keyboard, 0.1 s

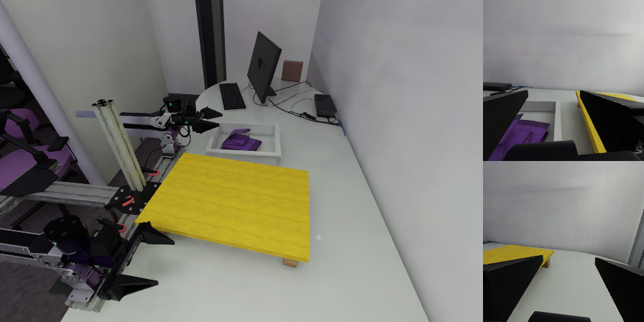R -170 466 222, 99 1 -12, -12 -7 -99, 89. L -98 453 812, 100 -4 -8, -8 -4 -100, 89. Camera 679, 0 64 77, 100 0 0

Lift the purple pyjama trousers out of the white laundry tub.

L> d1 w2 j1
